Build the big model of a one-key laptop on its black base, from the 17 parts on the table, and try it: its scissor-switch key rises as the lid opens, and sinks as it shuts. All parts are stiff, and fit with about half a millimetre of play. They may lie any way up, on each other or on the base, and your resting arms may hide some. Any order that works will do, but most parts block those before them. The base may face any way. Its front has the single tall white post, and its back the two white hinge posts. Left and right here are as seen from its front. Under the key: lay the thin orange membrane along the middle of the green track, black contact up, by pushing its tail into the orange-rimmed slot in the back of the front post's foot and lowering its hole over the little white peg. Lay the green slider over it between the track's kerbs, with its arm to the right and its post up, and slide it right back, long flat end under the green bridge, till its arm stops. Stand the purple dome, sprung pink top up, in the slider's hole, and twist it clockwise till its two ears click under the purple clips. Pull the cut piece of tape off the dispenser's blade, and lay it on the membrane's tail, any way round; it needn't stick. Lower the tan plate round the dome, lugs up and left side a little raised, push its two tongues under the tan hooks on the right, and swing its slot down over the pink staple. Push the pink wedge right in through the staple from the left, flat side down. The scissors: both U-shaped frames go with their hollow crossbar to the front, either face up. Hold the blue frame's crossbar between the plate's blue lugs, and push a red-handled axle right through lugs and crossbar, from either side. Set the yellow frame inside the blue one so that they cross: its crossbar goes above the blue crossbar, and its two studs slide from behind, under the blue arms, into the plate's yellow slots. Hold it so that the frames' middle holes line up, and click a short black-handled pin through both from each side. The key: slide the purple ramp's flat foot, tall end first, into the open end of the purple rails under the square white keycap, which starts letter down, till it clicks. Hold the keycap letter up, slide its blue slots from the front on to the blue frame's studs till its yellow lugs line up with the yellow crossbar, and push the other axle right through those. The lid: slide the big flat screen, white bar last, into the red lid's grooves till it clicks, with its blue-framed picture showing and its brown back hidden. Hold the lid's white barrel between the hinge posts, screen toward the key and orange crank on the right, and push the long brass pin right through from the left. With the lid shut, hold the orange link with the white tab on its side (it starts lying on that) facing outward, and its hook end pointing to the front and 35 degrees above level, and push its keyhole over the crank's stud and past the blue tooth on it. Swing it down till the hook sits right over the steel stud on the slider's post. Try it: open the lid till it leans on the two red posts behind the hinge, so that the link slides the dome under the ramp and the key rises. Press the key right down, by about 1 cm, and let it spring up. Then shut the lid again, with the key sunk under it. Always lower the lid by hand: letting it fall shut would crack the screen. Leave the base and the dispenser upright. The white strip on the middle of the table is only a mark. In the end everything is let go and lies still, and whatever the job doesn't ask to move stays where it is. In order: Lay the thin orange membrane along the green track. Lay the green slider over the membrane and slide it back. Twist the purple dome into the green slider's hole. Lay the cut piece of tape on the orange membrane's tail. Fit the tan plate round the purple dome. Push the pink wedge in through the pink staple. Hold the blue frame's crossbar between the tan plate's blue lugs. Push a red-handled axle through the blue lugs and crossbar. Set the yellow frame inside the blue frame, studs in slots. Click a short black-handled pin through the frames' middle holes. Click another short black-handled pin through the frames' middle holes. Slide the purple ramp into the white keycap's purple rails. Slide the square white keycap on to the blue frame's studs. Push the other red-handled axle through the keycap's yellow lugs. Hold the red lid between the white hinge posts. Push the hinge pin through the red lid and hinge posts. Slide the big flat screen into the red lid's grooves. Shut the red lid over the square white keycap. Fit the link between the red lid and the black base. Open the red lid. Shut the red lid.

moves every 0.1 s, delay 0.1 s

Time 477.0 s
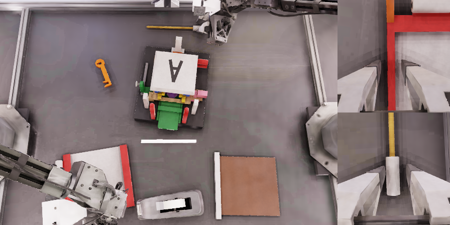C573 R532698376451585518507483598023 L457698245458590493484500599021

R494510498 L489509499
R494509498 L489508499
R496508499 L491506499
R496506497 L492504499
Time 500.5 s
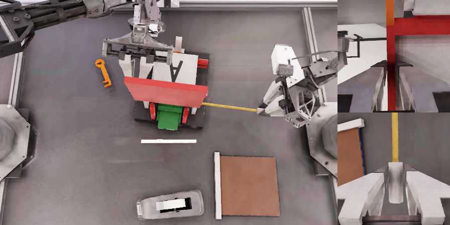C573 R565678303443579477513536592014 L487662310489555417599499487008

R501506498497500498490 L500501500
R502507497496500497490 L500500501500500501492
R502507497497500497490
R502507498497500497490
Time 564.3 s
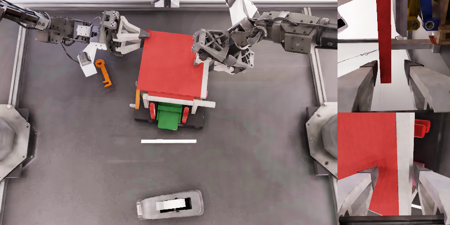C573 R529672330454588505587547485038 L495676353599502487498600499028

R509492503502499499500 L481496503
R503488502503497498500 L475486499507500498500
R497485501503496499500 L472477493514500499500
R492482502503496500500 L475467486519500499500
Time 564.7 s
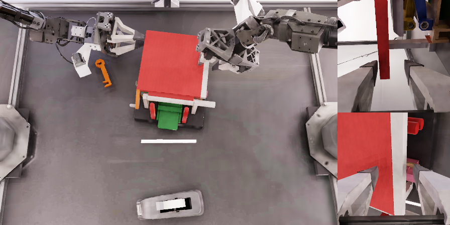C573 R531670330455589505588545488038 L489675351599504486497600506028

R491480502504495500500 L478464483521501499500
R488480503505494500500 L481469481522502499500
R486481504506493500500 L483474482522502499500
R481485505507491499500 L485480480522502499500
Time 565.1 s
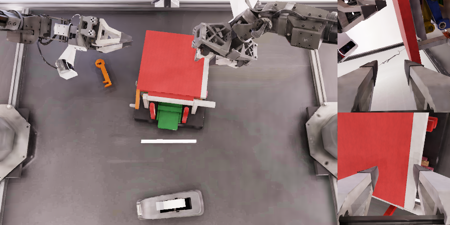C573 R527663330454589506589546495038 L483666344599508485498595532028

R477490505508489499500 L488484478522502499500
R473494506510487498500 L489487478522502499500
R471497507510486498500 L490489478521502499500
R469498506510486499500 L491491478521502500500
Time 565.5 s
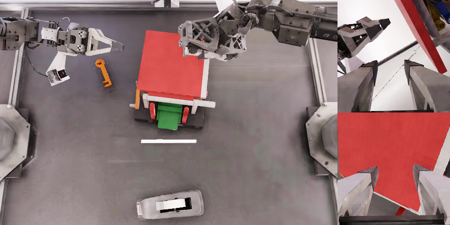C573 R519661332455589508589544511038 L479662337598512485499583556028

R469498507511486499500 L492491477521502500500
R469498507511486499500 L492490479522502499500
R469497507511486499500 L492491479521502499500
R469497506511486499500 L492492480521502499500
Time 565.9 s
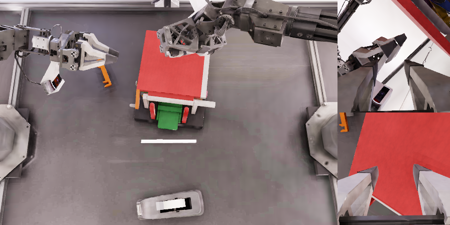C573 R509661334455589511586540530038 L477660329598516487500564577028

R470497507511486499500 L492492480521501500500
R470496507511486499500 L491493480521501500500
R469496507511486499500 L492492480521502499500
R469495507511486500500 L492493479521502500500
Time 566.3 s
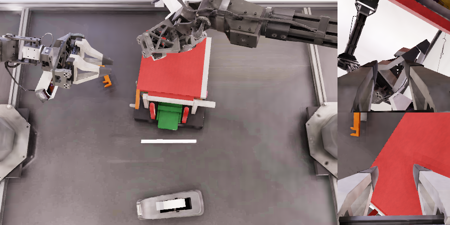C573 R498662335455588513581534549038 L474658322597520490501542591028

R469495508511487500500 L492493479521502500500
R468498507511486500500 L492493480521502500500
R467502507511485499500 L492494480521502499500
R467506507512486499500 L493494480521502500500
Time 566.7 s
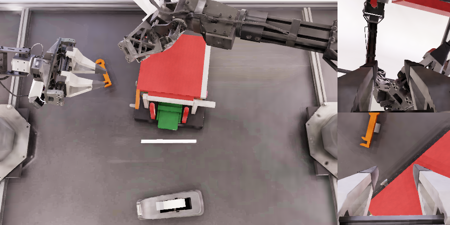C573 R488663337454588515571526565038 L471655315597523493504516599028

R467508507512486500500 L493494480521501500500
R468512507511486501500 L493494480521501500500
R469515507511487501500 L492495480521502500500
R469518507511487501500 L493495482519502500500
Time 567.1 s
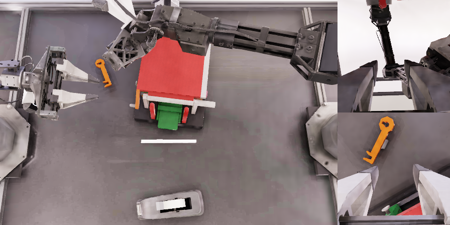C573 R477671339453587518559516579038 L468653307597524497505490599028

R471517506510488501500 L495496485516502500500
R480509504507492501500 L497498491510501500500
R483505505506494501500 L499499497505500500500
R483503505506493502500
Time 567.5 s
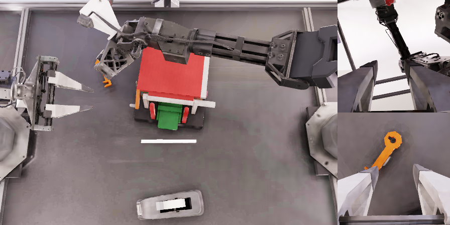C573 R470679340452586519550509586038 L466652303597524499507476597028

R483503504506493502500 L501500501
R485501504506495502500 L502499502
R489496503504496502500 L502500501
R491494503504497502500
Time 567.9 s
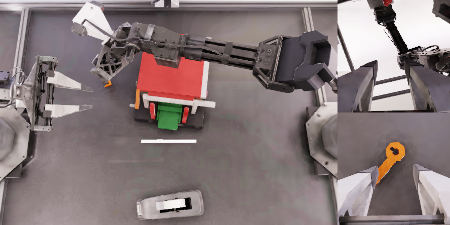C573 R466683341452585520545504589038 L466652303597524500506475597028

R491493503503497503500 L502500501
R491494503503497502500
R491494503504497502500
R491495503503497502500
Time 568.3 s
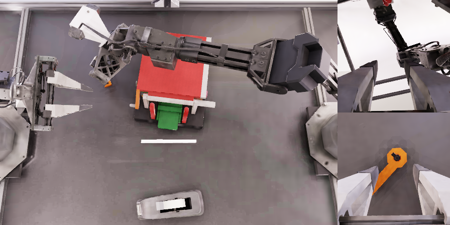C573 R464686342451585520542503591038 L466652303597524500506475597028

R493492502503497502500
R495490503502499502500
R498489504 L501499501
R498488504 L501498501
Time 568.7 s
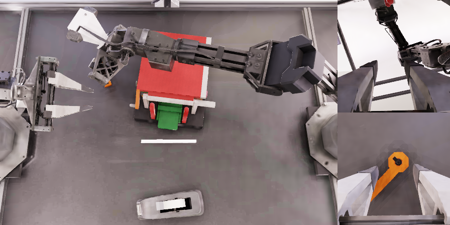C573 R463687342451585520540501591038 L467653303597524499507475597028

R498488504 L501498501
R497487504 L501498502
R498488504 L501498501
R498488504 L501498501
R499489504 L501498501
R498489504 L501497501
R499489505 L501498502
R498488504 L501498501
R498488504 L501498501
R498487504502500503500 L501498501
R498488504 L501498502
R499489504 L500498502
R499489502 L501498501
R499490503 L501498502
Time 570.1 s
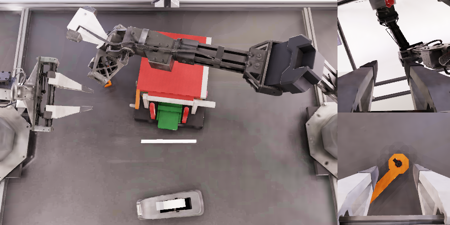C573 R463686342450584520540502591038 L467653303597525499507475597028

R500488504 L501498502
R499489503 L501498502
R499488503 L501497502
R499490503 L501497502
R499488503 L501497502
R499490503 L501496502
R499490503 L501497502
R497490509502500502500 L500497502
R493491514504500503500 L501497502
R491497514503501503500 L501497502
R491501512502501503500 L501497502
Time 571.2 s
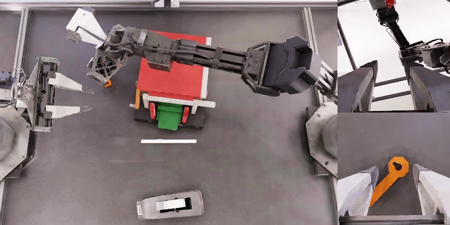C573 R461688343450584521540501592038 L467653303597525499507475597028

R492502511 L501497501
R493501510 L501496502
R496501509 L501497502
R499500509501501501500 L501497502
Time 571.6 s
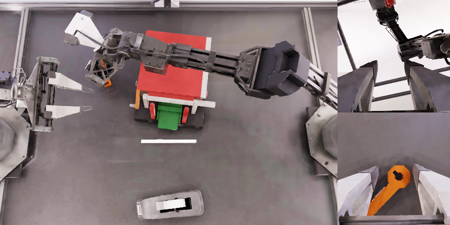C573 R459693343450584521540501592038 L467653303597525499507475597028

R499496508 L501497501
R500497508 L501497501
R500496509 L501497501
R500495509 L501497501
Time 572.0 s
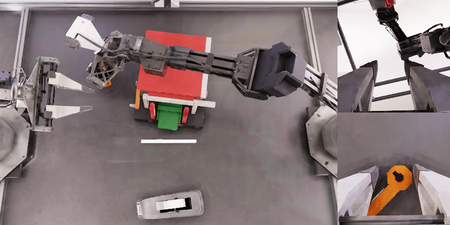C573 R459695344450584521540501592038 L467653303597525499507475597028

R502496508 L501497502
R502494509 L501497502
R500491505 L501496501
R499491502501500501500 L501497501
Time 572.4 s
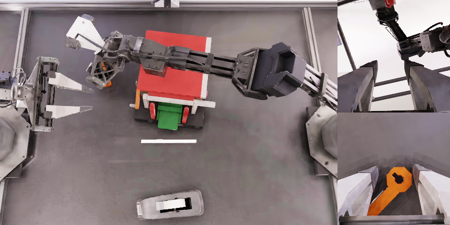C573 R459696344450584521540501592038 L467653303597525499507475597028

R499491503 L501497502
R499490504 L501497501
R498489504 L501497501
R498488503 L501497501
R498488504 L501497501
R498489504 L501497501
R498489504 L501497501
R498489504 L501497501
R498488505 L501497501
R498489504 L501497501
R498488504 L501497501
R498490504 L501497501
R498489504 L501497502
R498488504 L501497502
R497486507 L501497502
R497487510 L501497502
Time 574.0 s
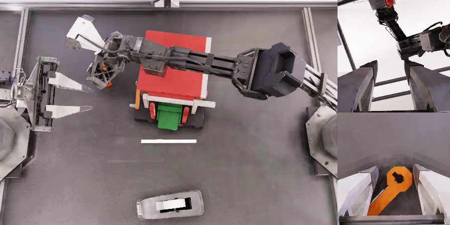C573 R459696344451584521540501592038 L467653303597525499507475597028

R497484511502500503500 L501497501
R497484511501501503500 L501497501
R497482511501501503500 L500497501
R497483511501501503500 L500497502
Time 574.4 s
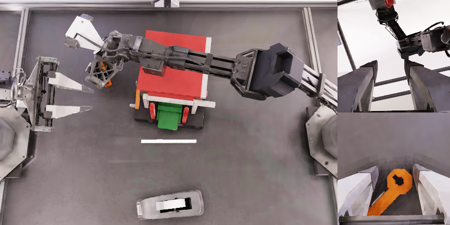C573 R458695344450584521540501592038 L467653303597525499507475597028

R498486509 L500497502
R499487509 L501497502
R499486508 L501497502
R499489506 L501497502
